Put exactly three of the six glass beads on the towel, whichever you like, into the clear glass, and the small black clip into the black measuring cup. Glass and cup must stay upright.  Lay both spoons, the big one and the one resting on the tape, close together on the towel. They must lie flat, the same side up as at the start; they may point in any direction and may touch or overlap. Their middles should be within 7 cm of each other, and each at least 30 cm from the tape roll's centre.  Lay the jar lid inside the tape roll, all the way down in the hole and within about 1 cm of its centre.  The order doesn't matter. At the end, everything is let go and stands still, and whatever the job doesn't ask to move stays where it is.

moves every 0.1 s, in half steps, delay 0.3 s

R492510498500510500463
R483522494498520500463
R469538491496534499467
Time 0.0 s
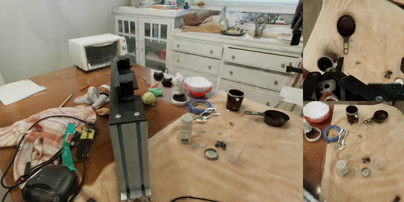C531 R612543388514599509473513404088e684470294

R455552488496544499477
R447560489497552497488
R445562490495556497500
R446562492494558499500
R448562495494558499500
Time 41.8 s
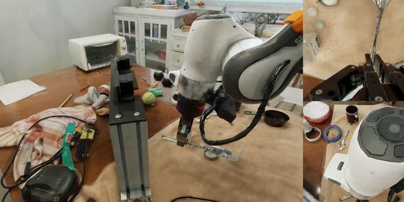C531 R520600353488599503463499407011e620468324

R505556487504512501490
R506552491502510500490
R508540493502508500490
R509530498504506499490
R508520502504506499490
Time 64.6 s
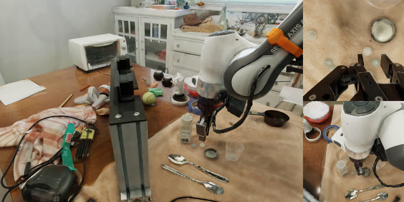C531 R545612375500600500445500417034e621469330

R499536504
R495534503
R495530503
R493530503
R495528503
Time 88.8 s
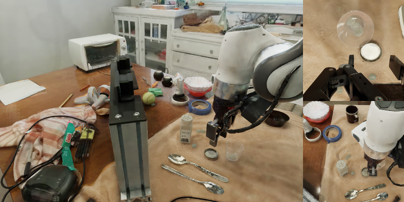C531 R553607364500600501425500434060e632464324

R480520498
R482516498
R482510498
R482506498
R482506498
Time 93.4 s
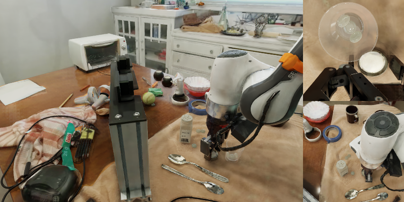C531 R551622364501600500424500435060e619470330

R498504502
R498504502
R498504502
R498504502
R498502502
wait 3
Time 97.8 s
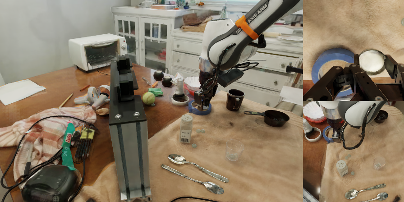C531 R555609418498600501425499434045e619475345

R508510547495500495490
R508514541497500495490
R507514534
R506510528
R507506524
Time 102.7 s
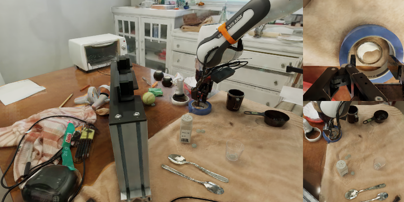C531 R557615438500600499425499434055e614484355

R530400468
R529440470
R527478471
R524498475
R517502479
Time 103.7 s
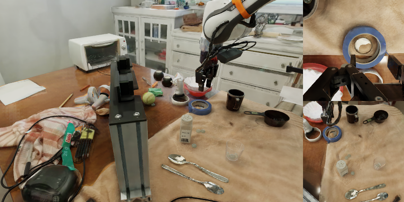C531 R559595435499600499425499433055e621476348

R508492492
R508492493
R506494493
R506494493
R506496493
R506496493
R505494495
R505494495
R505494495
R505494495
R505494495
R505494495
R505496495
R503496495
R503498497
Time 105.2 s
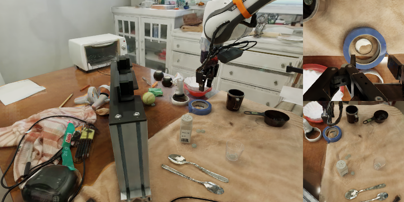C531 R560595435500600500425500434055e621475347

hold
hold
hold
hold
hold
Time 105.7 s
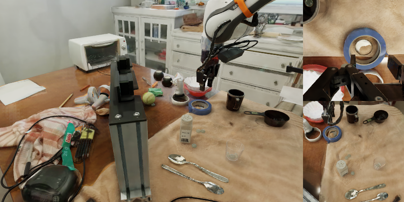C531 R560594434500600500425500434055e622475347

hold
hold
hold
hold
hold
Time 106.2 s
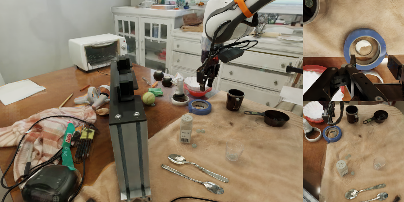C531 R561594434500600499425500434055e622475347

hold
hold
hold
hold
hold
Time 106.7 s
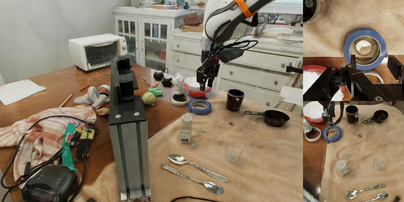C531 R561594434500600499425500434055e622475347

done
